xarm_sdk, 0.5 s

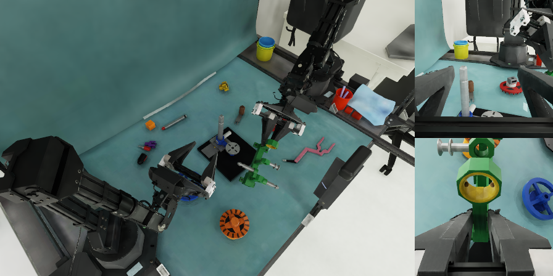R -114 3 176, -20 78 -59, 79 48 38, 12. L -30 174 218, 24 -96 17, -97 -24 0, 62. Camera -332 450 824, 43 -42 -80, -69 -72 0
right.set_servo_cartesian([-113.5, 2.6, 175.7, 147.4, -45.8, 146.0])
right.set_gripper_position(151)
left.set_servo_cartesian([-29.5, 174.4, 218.1, -1.5, -80.2, 105.4])
left.set_gripper_position(792)

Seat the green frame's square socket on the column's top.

right.set_servo_cartesian([-84.4, 0.6, 216.1, 147.7, -26.6, 156.1])
right.set_gripper_position(0)
left.set_servo_cartesian([-29.4, 174.4, 218.1, -2.1, -80.2, 106.0])
left.set_gripper_position(803)
